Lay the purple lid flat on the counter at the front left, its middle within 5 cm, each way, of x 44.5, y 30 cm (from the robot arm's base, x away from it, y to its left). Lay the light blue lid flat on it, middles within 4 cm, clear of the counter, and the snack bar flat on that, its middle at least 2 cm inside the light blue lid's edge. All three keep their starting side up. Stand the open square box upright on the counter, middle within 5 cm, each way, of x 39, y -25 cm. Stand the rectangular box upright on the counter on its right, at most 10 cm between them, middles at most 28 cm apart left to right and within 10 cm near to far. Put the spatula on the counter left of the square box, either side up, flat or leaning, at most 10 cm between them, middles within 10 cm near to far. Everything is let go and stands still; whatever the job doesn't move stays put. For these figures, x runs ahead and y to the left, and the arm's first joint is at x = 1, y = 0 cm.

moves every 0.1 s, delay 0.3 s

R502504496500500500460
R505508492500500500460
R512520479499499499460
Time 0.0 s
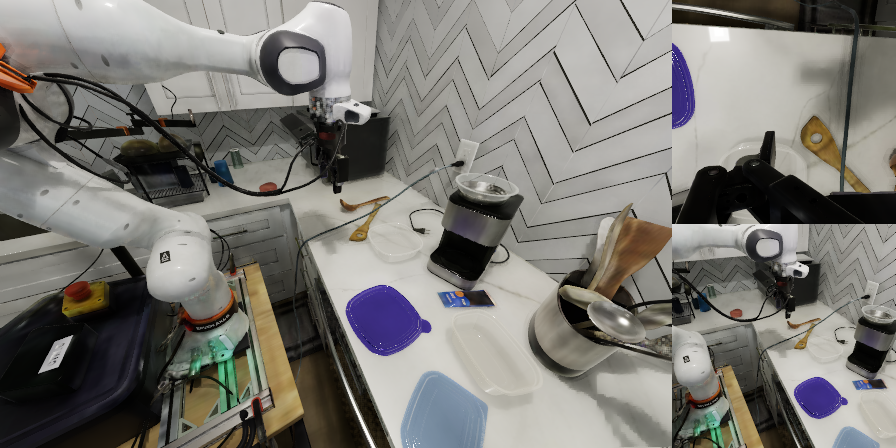C535 R499563384496599510458490590086e392502329

R519530467499498499460
R526542455498497498463
R530550448498497498473
R531555445497496497482
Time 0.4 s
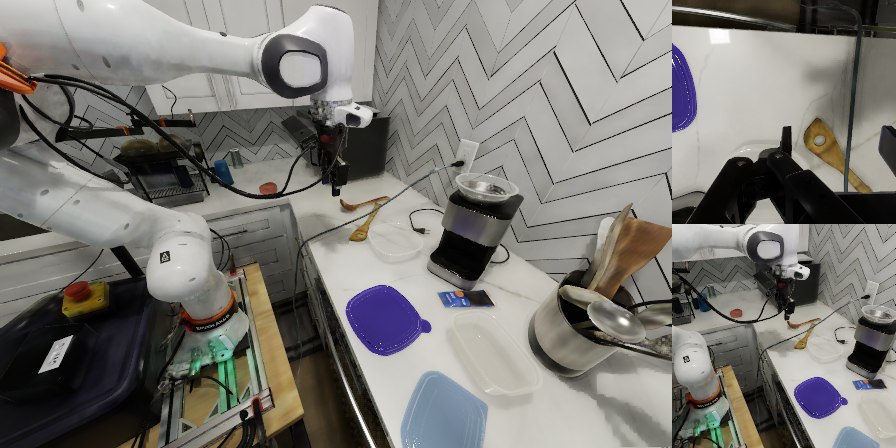C535 R501568379496599509458490590050e393502329

R531558445497496497493
R530558446497495497500
R530559447497495497500
R528558451497495497500
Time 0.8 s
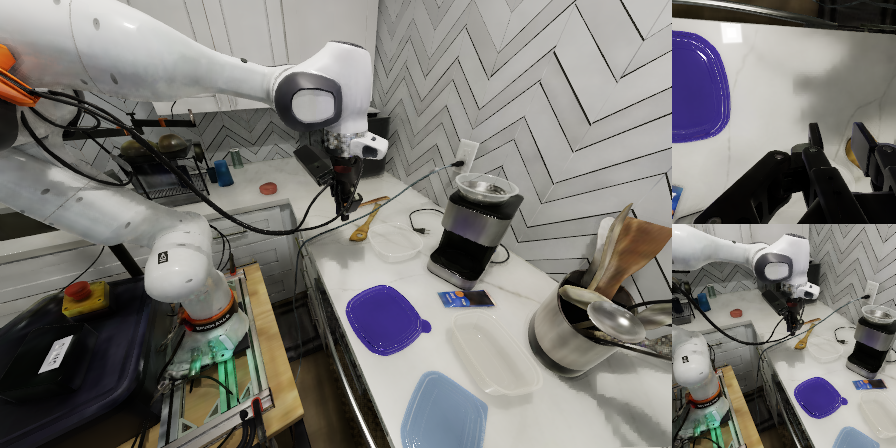C535 R510583364497600507456493590028e397501330

R526558454497496497500
R520553465497496498500
R515548474497496498500
R510536485497496498500
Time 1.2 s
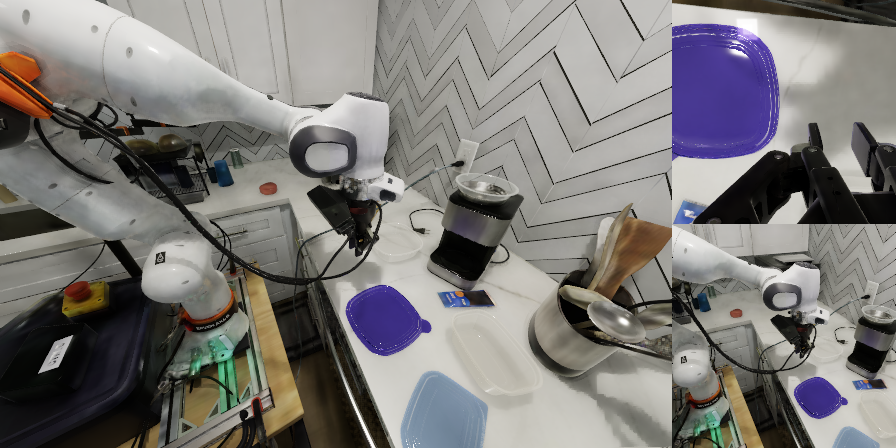C535 R517598351498600505454495589028e403500331

R507526491498497498500
R504514494499497498500
R503506494499498498500
R503502494500498498500
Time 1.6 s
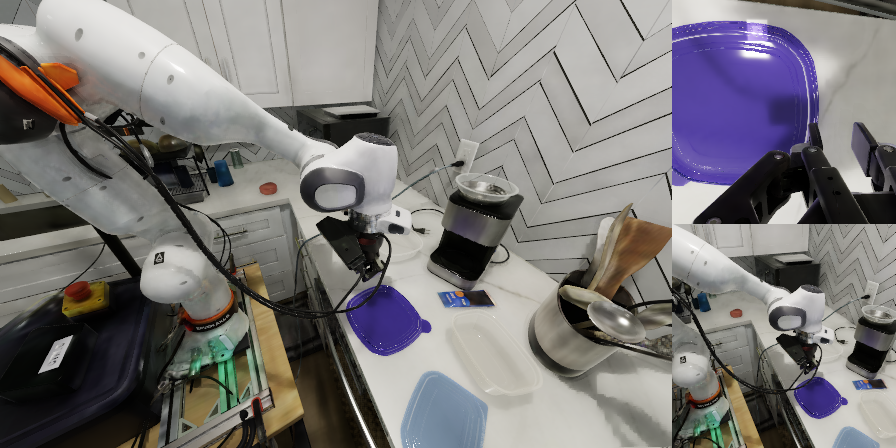C535 R520611346498600503453497588028e410499333

R502500495500498498500
R502500495500498498500
R502500495500498498500
R501500496
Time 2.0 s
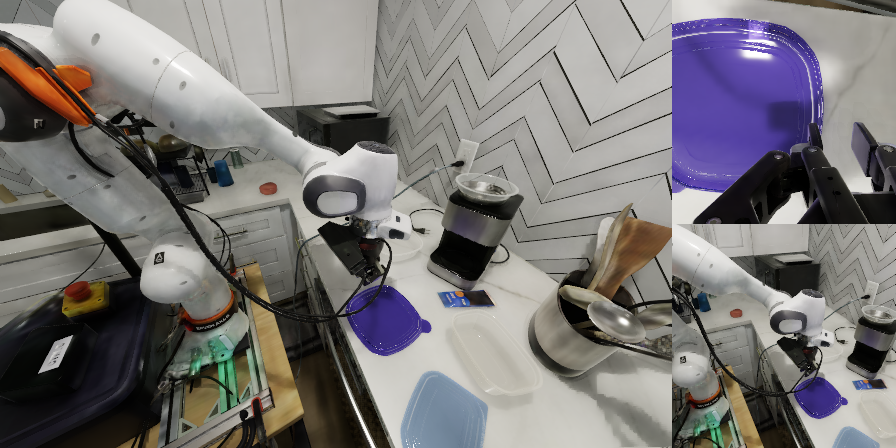C535 R520612346498600502452497588028e412498334

R500500497
hold
hold
hold
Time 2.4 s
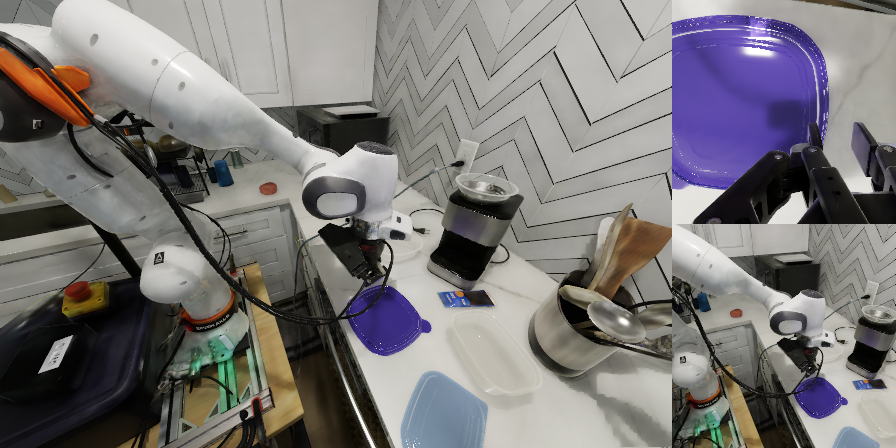C535 R521613345499600502451498587028e412498334

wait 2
R499504501
R500509501
R501520501
R501529501
R502532501
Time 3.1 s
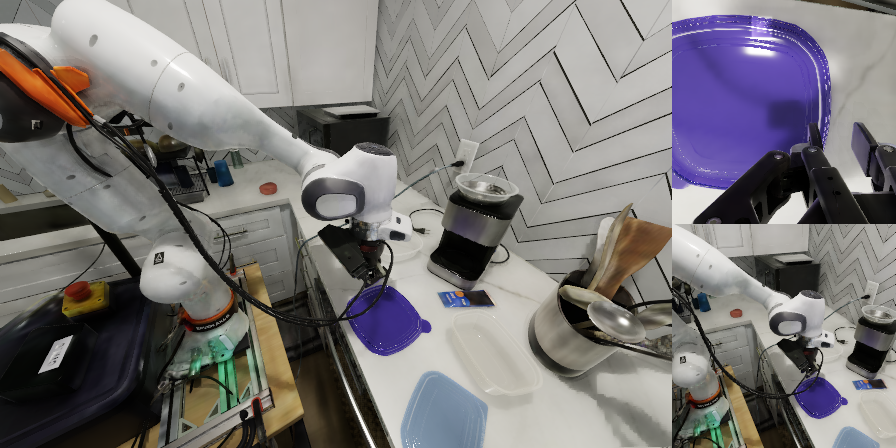C535 R521614345500600502451498587028e412498334

R503532501
R504525501
R504520502
R504513502
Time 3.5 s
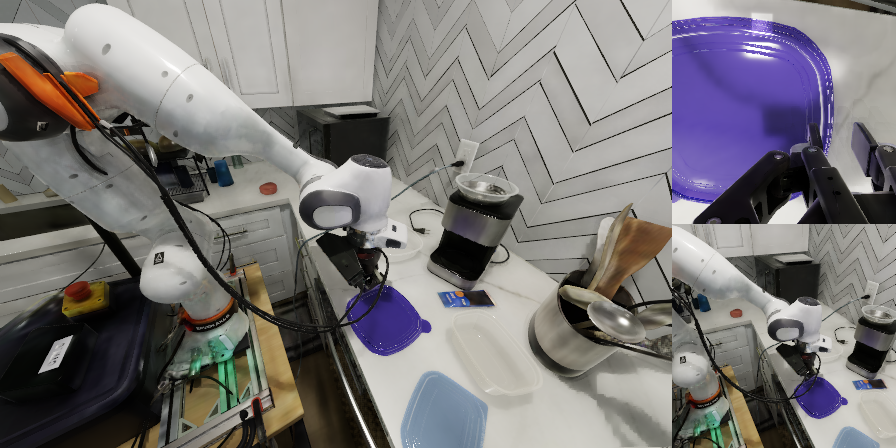C535 R520620344501600502451499587028e414498334

R504508503
R504505503
R504505503
R504505503
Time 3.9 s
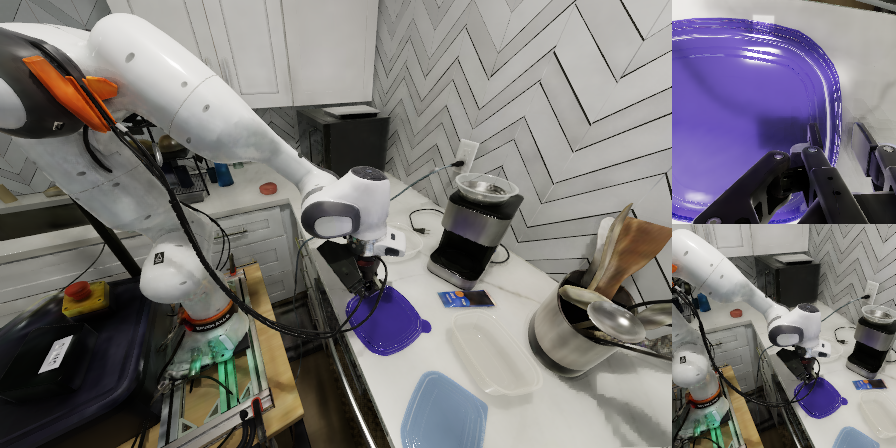C535 R521624344501600501450499587028e417498335

R504505503
R503505503501501501471
R503505503500501501471
R502505503500500501475
R500505504500500502485
R499505503500500502488
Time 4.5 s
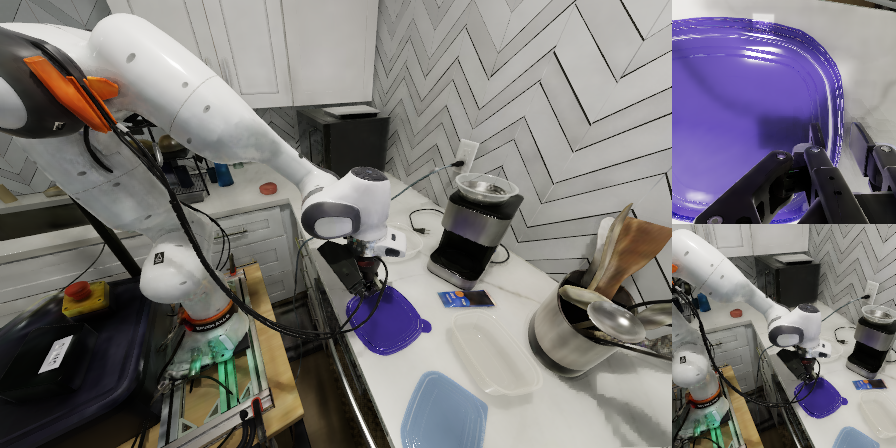C535 R522624344501600502451499587014e418498336

R498505502500500502488
R497505501500500502488
R496505501
R496501500
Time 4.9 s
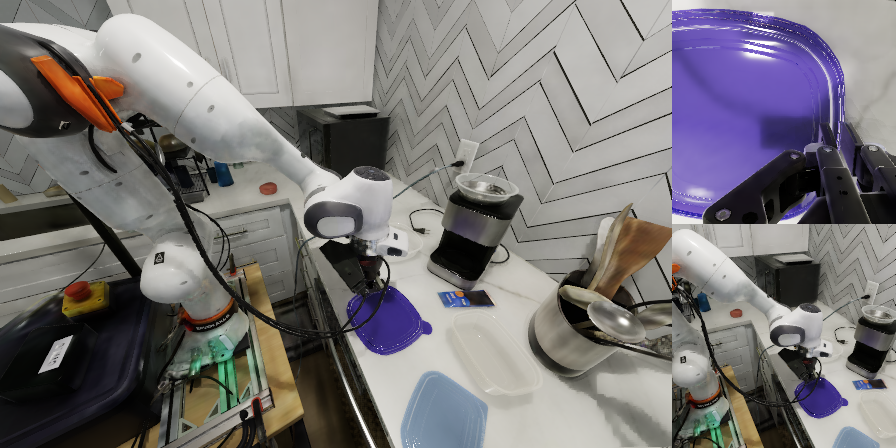C535 R522624345501600502451499587012e419498336

R496497500
R496484500
R496472500
R496466500
R496462500
R495467500500500500490
R493473500500500500493
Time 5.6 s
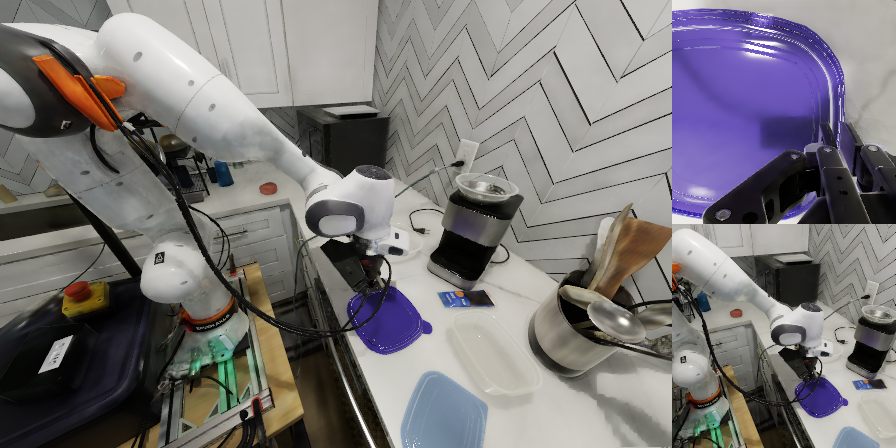C535 R523621345500600502451498587008e418498336

R492479500499500500493
R492483499499500500493
R493484499
R493484499
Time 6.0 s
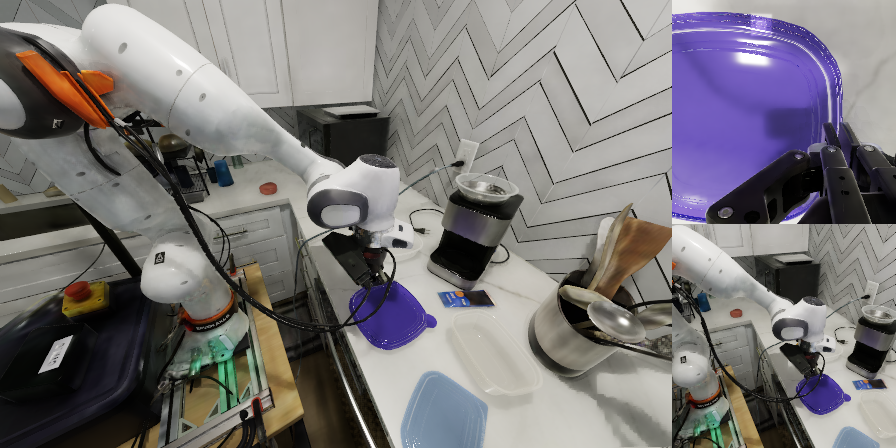C535 R523618345500600503451498587007e416498335

R494485498
R496488497
R498493496
R499499496
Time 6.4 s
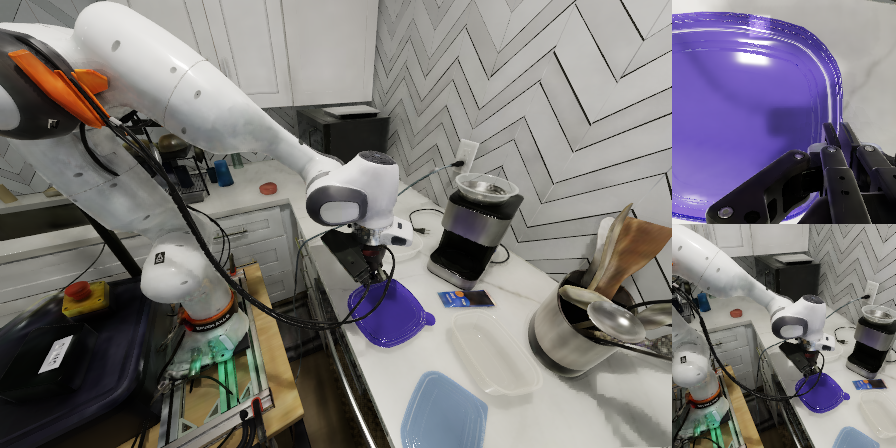C535 R522615346499600503450497586007e414498334

R500503496
R500505498
R500505499
R500505500
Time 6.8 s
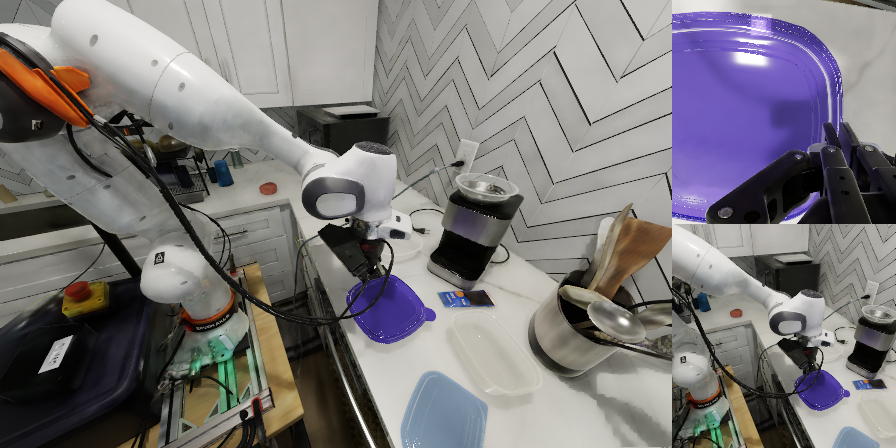C535 R522612345500600502450498587007e412498334

R500505500
R501504500
R502502500
R502501500
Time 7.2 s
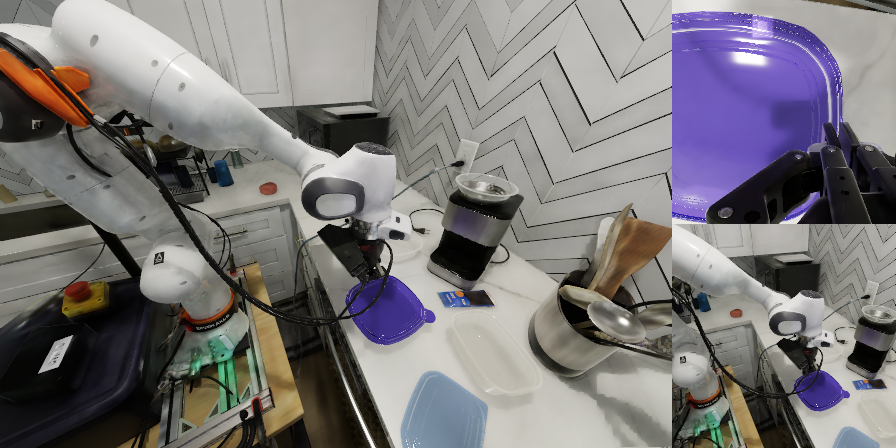C535 R521613345499600502451498587007e412498334

R503500500
R503500500
R503499500
R503499500
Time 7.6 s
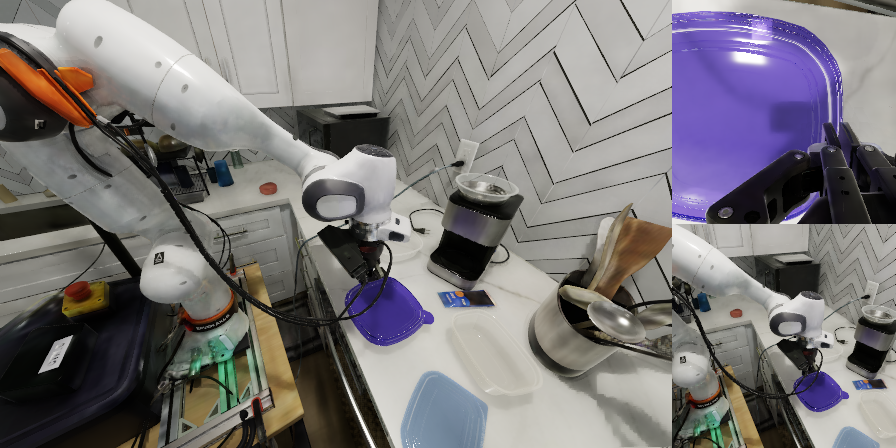C535 R521614345499600501451498587007e413498334

R503500500
hold
hold
hold
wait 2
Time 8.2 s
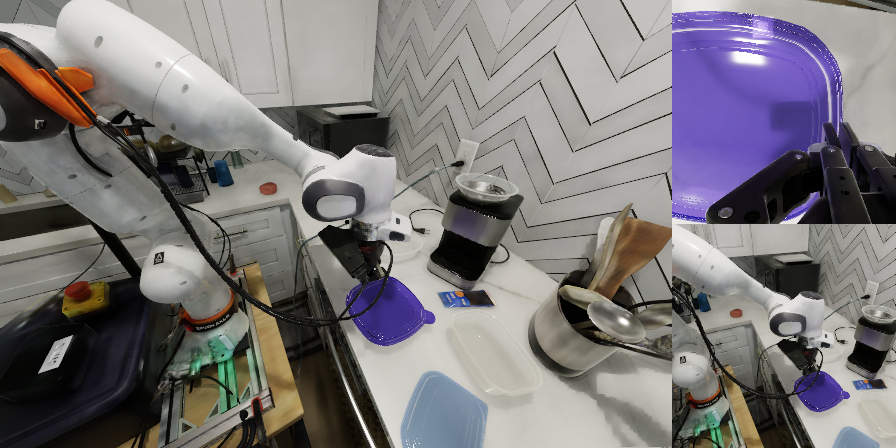C535 R521614345500600502451499587007e413498334

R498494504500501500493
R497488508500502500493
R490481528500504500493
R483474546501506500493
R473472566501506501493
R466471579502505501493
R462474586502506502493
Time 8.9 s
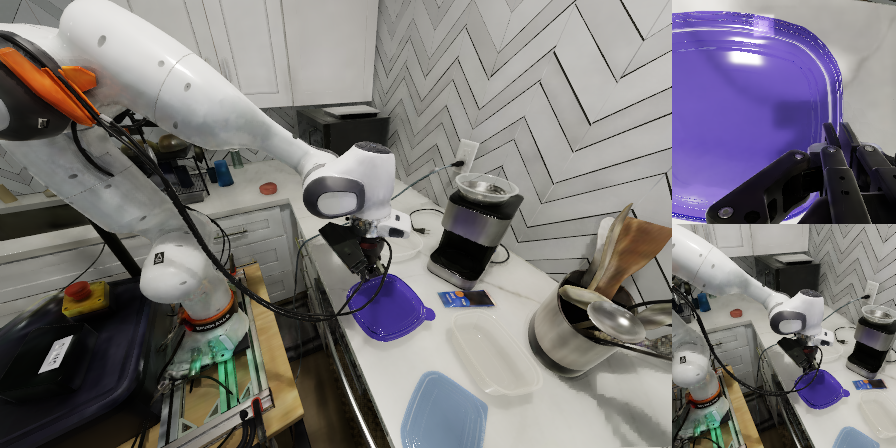C535 R521611352501600500454500589007e411498335

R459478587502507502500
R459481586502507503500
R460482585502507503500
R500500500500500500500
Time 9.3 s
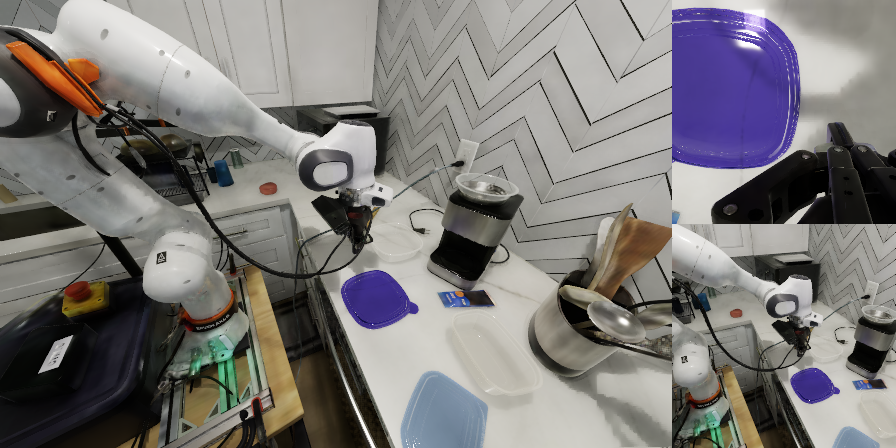C535 R513605377503600500458501591000e407499336

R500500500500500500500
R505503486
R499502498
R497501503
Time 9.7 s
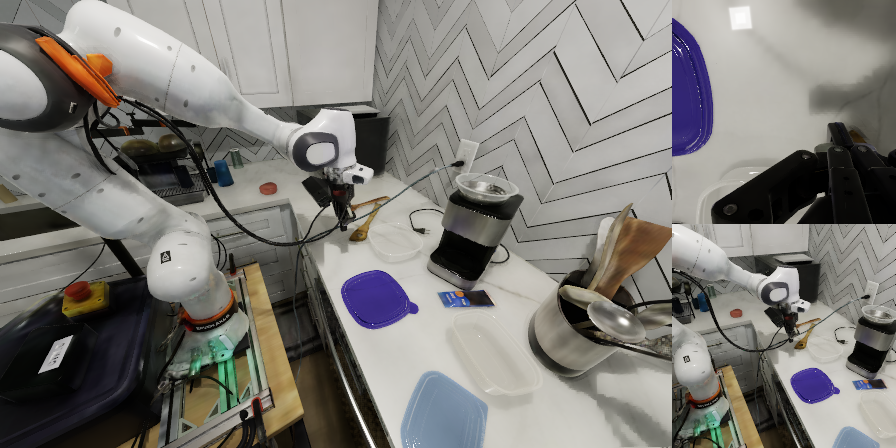C535 R510603386504600500462502592000e406499337

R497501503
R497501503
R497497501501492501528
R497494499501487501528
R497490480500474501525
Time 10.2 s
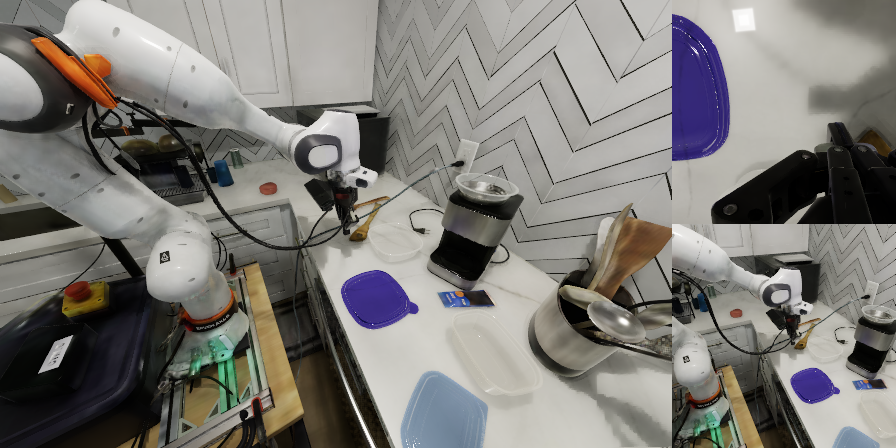C535 R511603386504600500462502592000e406499337

R497487461500463502516
R496489438500450502506
R492493425500444503500
R487496442501456503500
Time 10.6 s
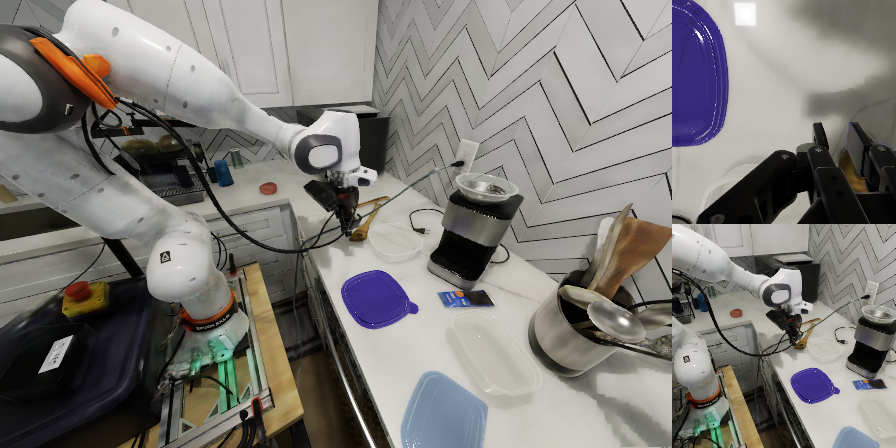C535 R512602381504600500438502579028e405499334

R484503441501453503500
R484507440500448503500
R485514431500442503500
R486519425501440504500
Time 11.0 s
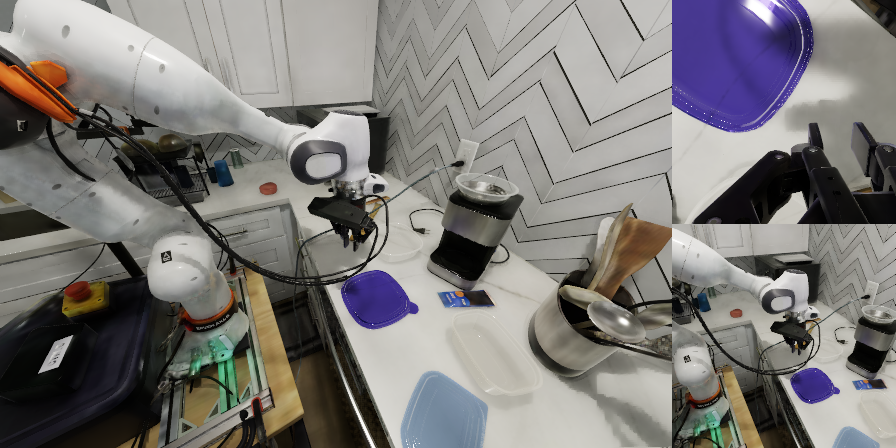C535 R513602361502600500409502541028e402500327

R487521439501446504500
R488522454502451503500
R490517477502463502500
R493513492502473501500
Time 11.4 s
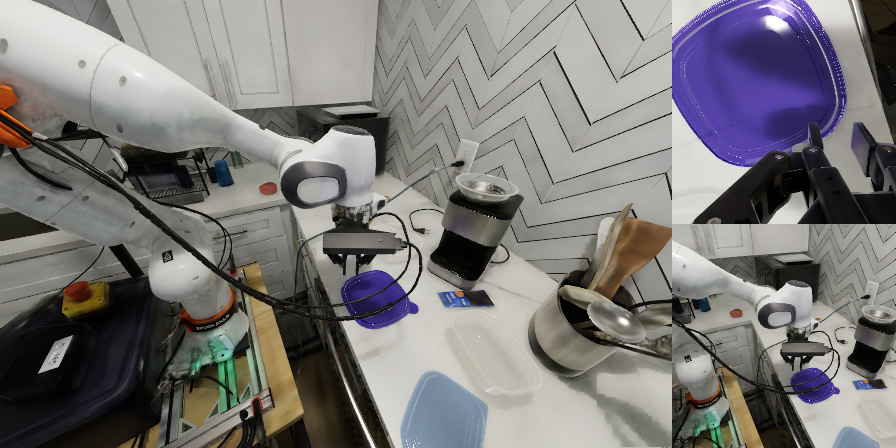C535 R512608341499600499400499491028e400502322

R496506501502484500500
R498502503502491499500
R498500503502495499500
R498500501502497499500
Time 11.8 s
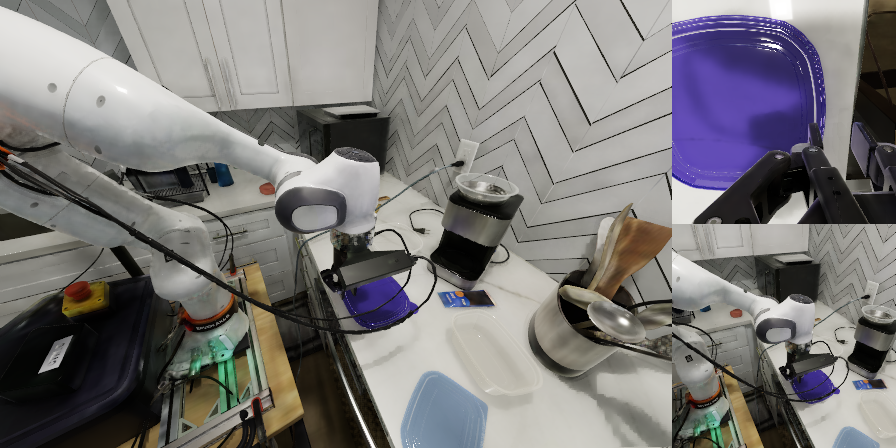C535 R510613335496600498408496461028e401503318

hold
hold
R498499501
R498499502
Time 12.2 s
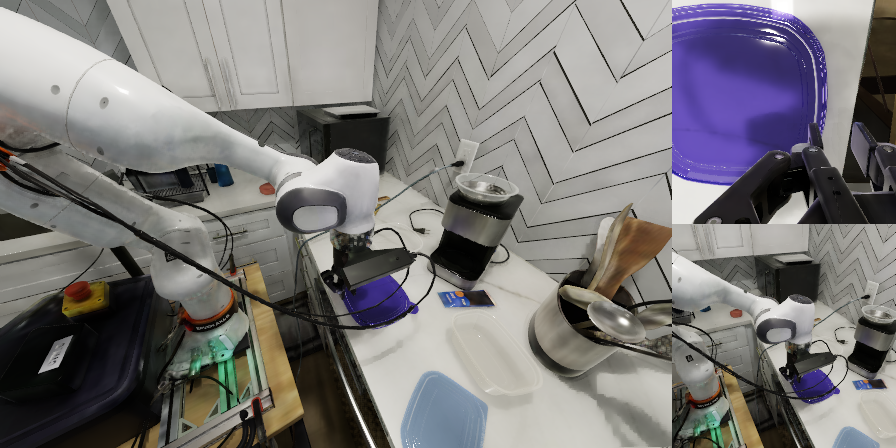C535 R510613335497600498409496458028e401503317

R499498502
hold
hold
hold
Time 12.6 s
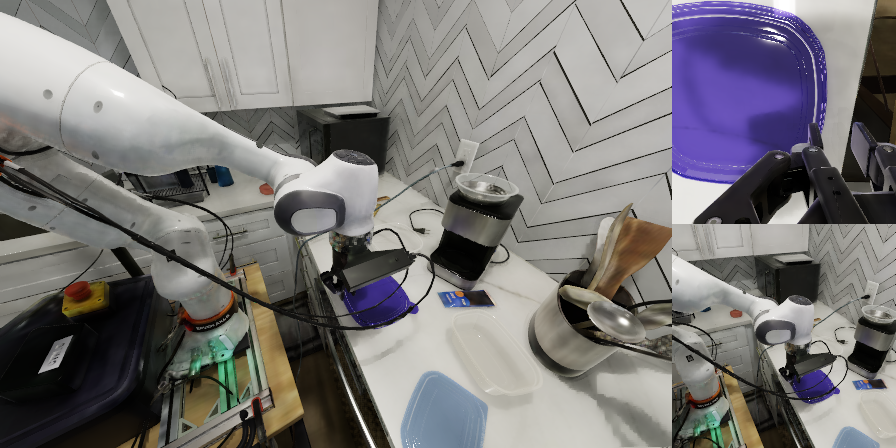C535 R510613335497600500410497457028e400504316

hold
hold
R502506498499501501500
R503511497499502501500
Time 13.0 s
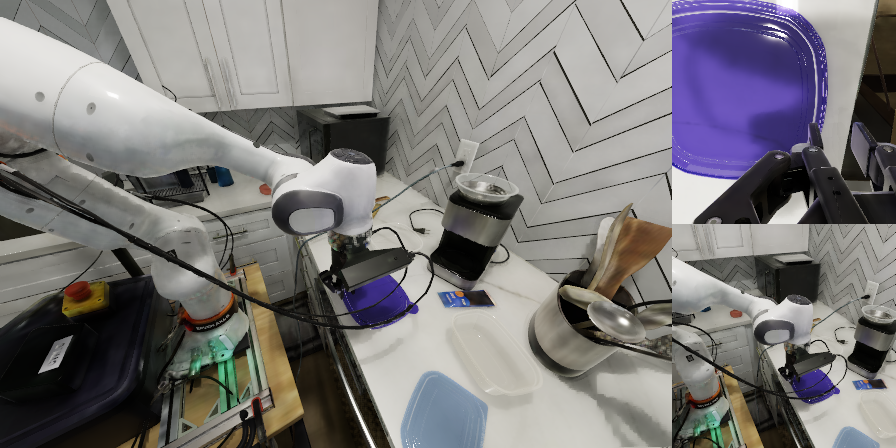C535 R510613336498600500410498457028e400504315

R505522496499503500500
R506530495499504501500
R505533496498504501500
R505531496498503501500
R504524497498502501500
R504519497
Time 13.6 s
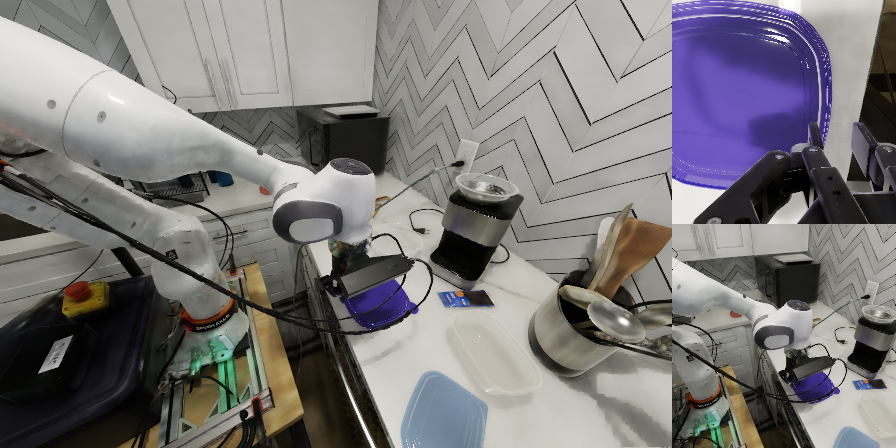C535 R510619335498600502409499459028e403503317

R503512497
R503507497
R502506497
R502506497
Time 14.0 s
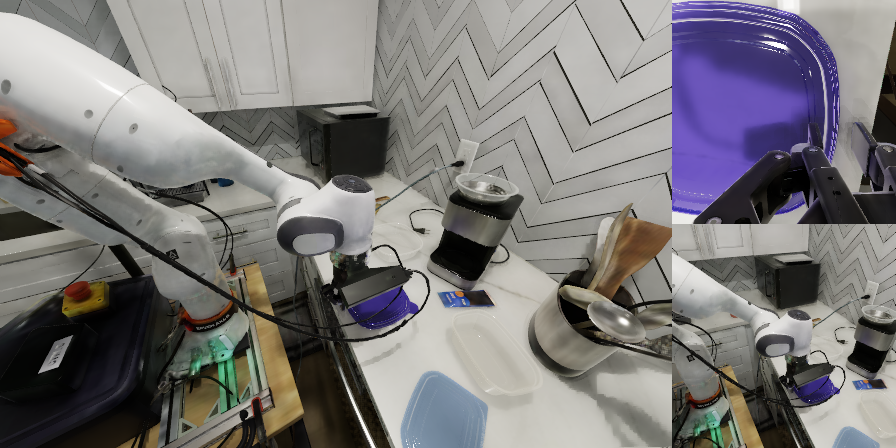C535 R511624335499600501409499459028e406502318

R502506497
R502506497
R501506497499501502472
R501506497499501502472
R499506497499501502475
R497506497499501503485
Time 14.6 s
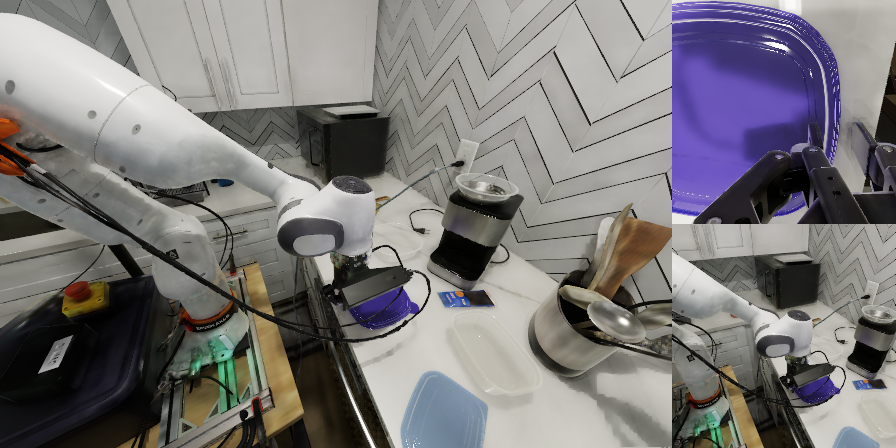C535 R512624335500600501409500459019e407502318

R497505499499501502489
R497505499499501502489
R497505499499501502489
R497505499
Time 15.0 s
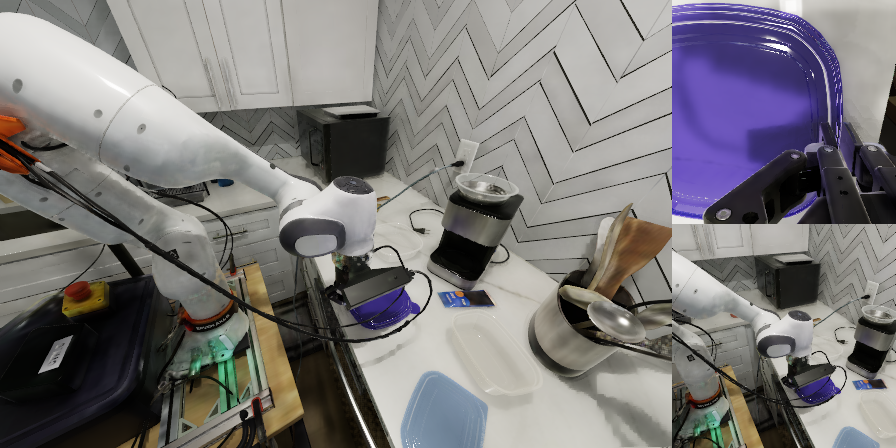C535 R512624335499600500409499459011e407502319

R497500499
R497496499
R497484499
R497471499
R497465499
R498461500
R498467500
R496474500
R495480500
R495483500
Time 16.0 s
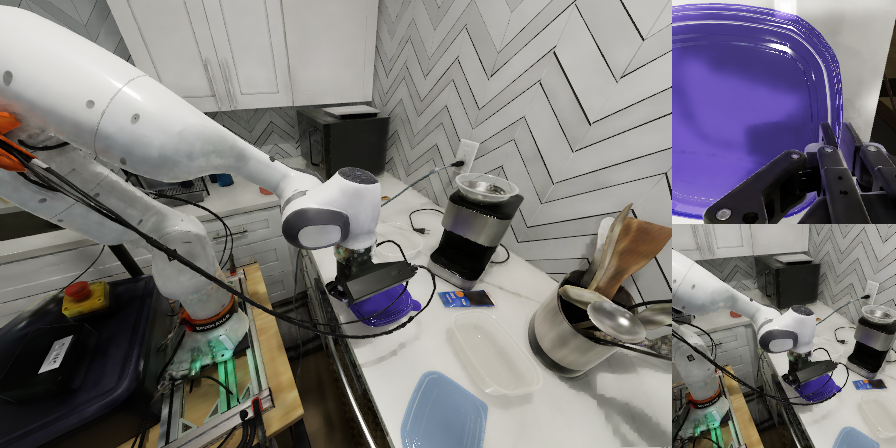C535 R513619334497600499409497458011e406502318

R495484500
R495484500
R496485500
R497489500
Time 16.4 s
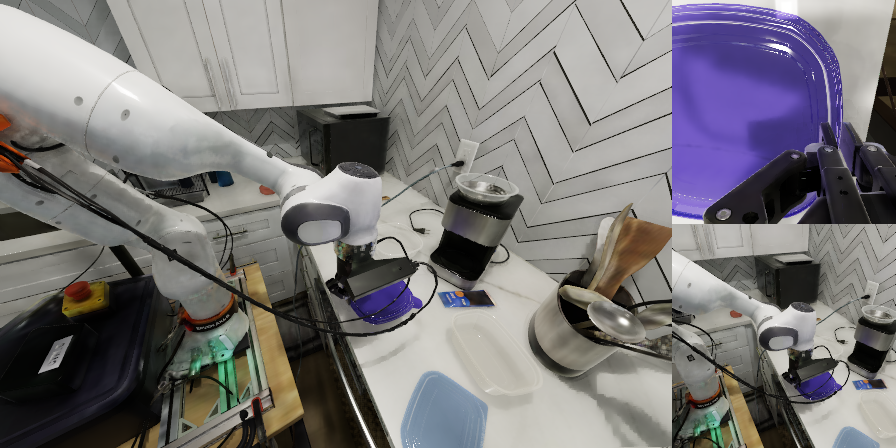C535 R512617334497600499409497459011e404502317

R498494500
hold
R500502501
R500504501
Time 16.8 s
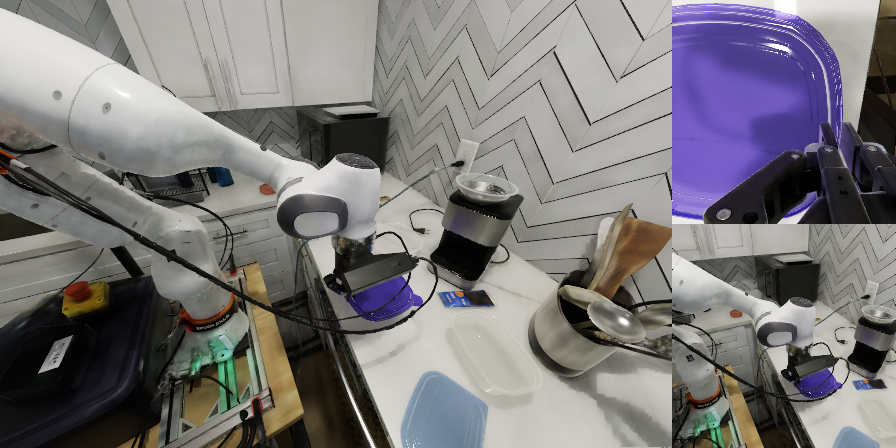C535 R511613334498600500408498460011e402503317

R500504501
R500504501
R500504501
R500504501
R501503501
R501502501
R502501501
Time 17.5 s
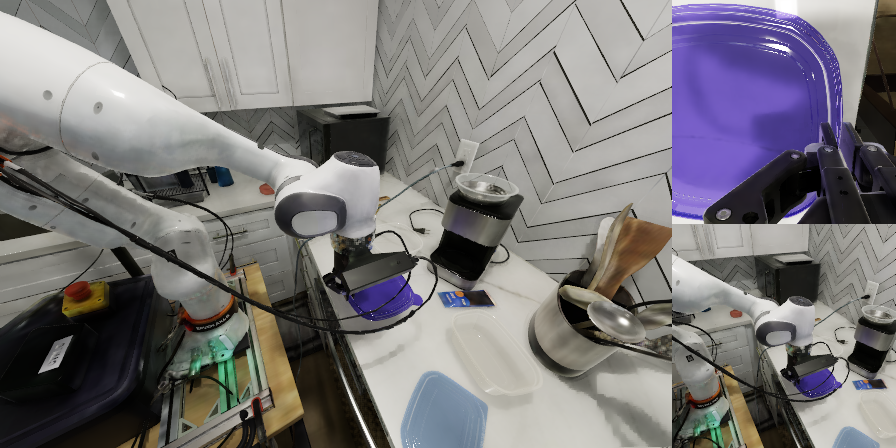C535 R511613334498600500408498460011e401503316

R502500501
R502499501
R502499501
R500494504501501499490
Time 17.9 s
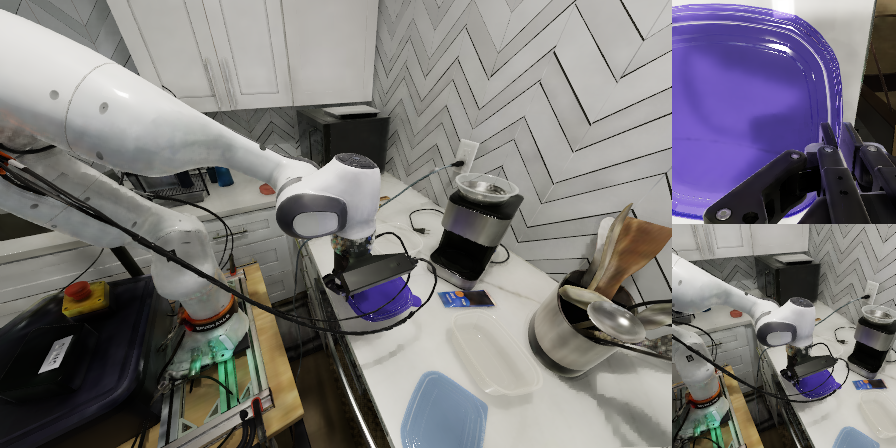C535 R511614334497600499408497460011e401503317

R498488508
R487481523500503499490
R476474537500504500490
R462473552500505500490
R452474562501504500490
R446478567501505500490
R444481569501505499490
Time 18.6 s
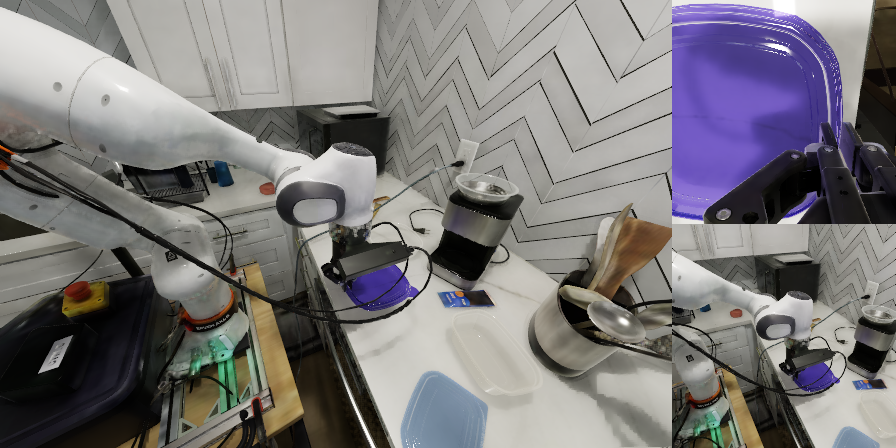C535 R507608346497600499407497463011e397504316

R445484570501506499490
R447486569501506500490
R451488570500506500490
R454489570500506500490
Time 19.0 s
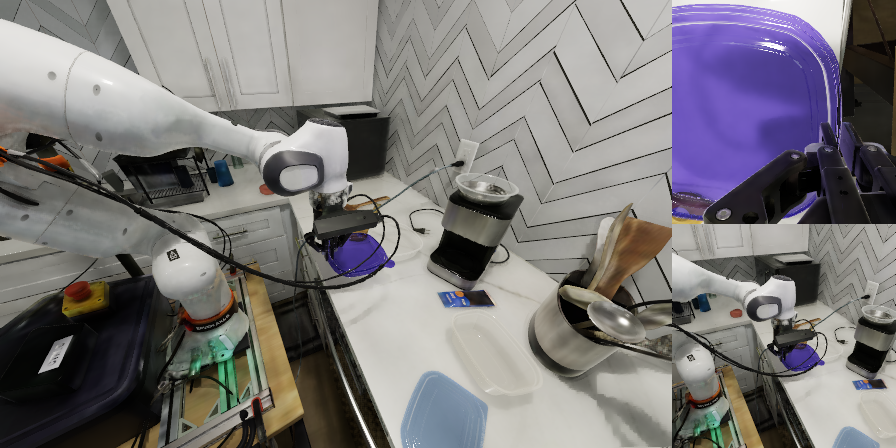C535 R493603369497600500405498468011e391507314

R458490571499506500490
R462491572499506501490
R468491575499506501490
R474492579499506501490
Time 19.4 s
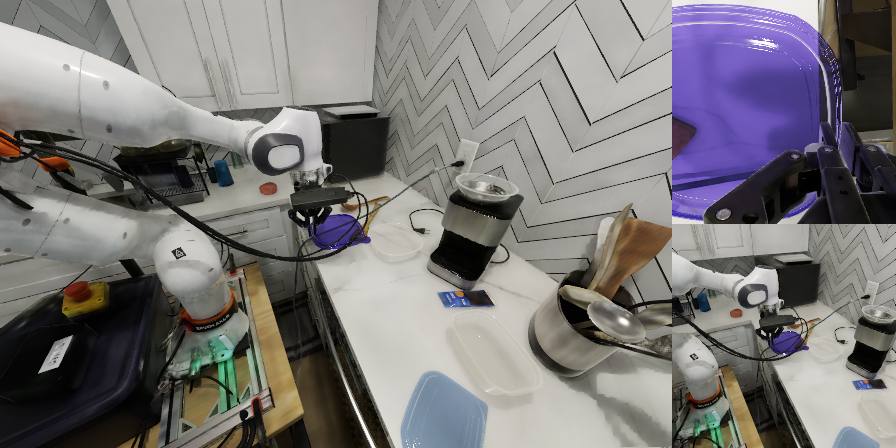C535 R479600391498600501404498472011e391507313

R479495584499505501490
R482497587499505501490
R484499589498505501490
R485501590498506501490
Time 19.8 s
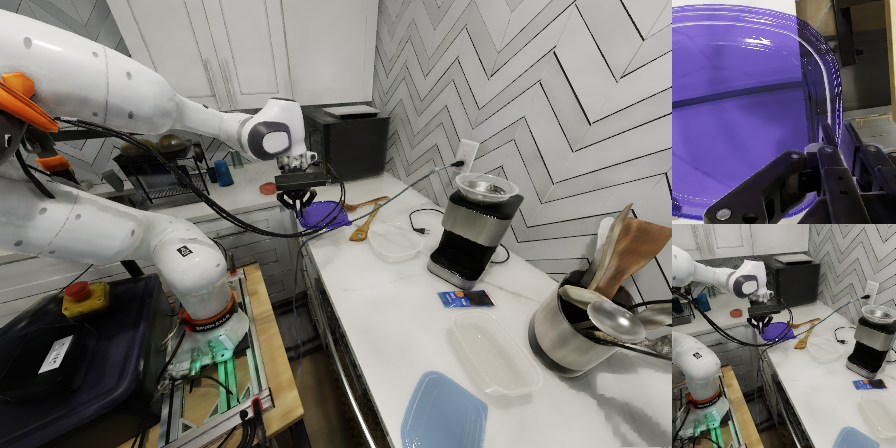C535 R469598410498600502403498476011e396504318

R487508591498506501490
R487515591499506501490
R490532580499507501490
R493546569499507501490
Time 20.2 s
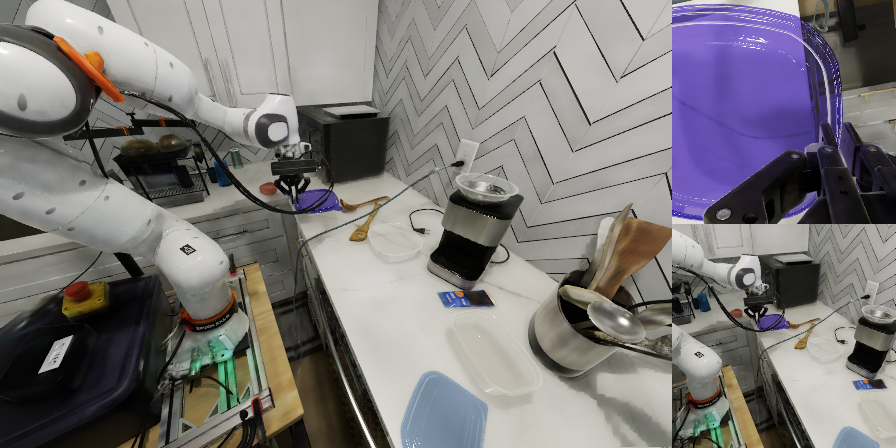C535 R462598437499600501402499481011e407499335

R498554547498506501490
R503555529498505500490
R507546515498503499490
R508537508
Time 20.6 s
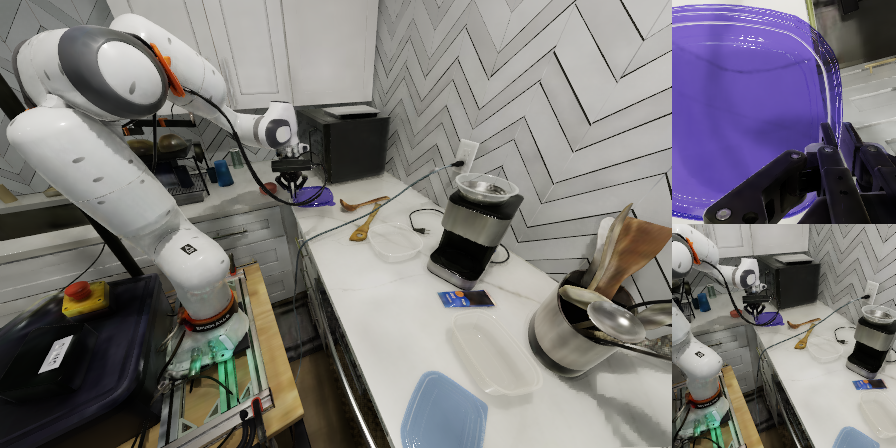C535 R457611456496600501401496488011e417499351

R508525504
R507517502500500497490
R506509501500500497490
R506504499500500497490
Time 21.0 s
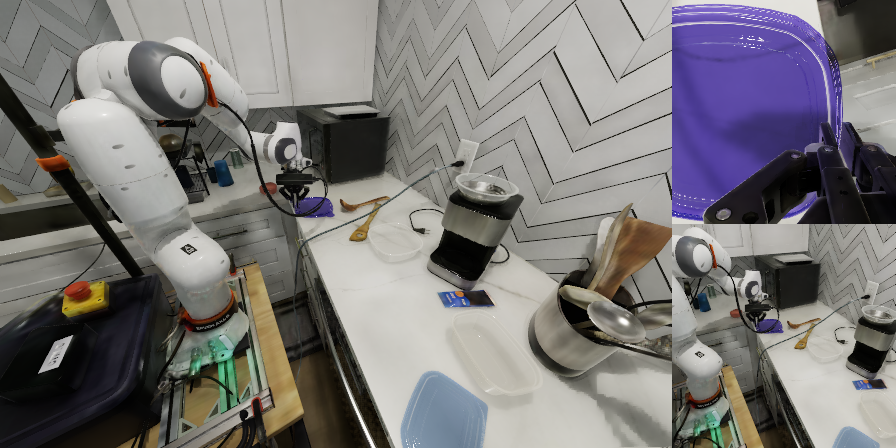C535 R457622458494600500401495490011e422500359

R506502498500500497490
R505502498500500497490
R505502498500500497490
R505502497500500497490
